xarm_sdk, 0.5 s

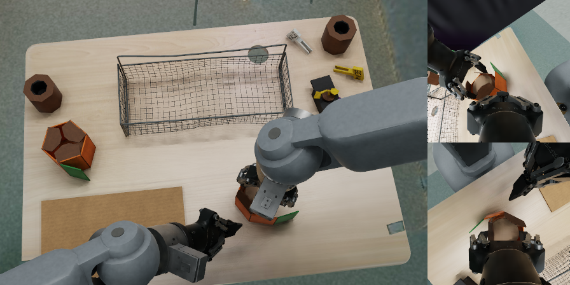R 326 -75 81, 3 5 -100, 53 85 6, 70. L 268 -21 98, 23 -64 -73, -84 25 -48, 0. Camera 100 46 1077, 33 -4 -94, -11 -99 0
right.set_servo_cartesian([326.3, -75.3, 81.1, 176.6, -0.1, 148.2])
right.set_gripper_position(587)
left.set_servo_cartesian([267.8, -21.2, 98.3, -146.7, -28.7, -124.3])
left.set_gripper_position(0)

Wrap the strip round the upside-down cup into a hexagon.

right.set_servo_cartesian([327.3, -76.7, 81.1, 176.6, 0.1, 148.1])
right.set_gripper_position(692)
left.set_servo_cartesian([275.3, 1.1, 112.0, -151.3, -34.8, -121.4])
left.set_gripper_position(201)
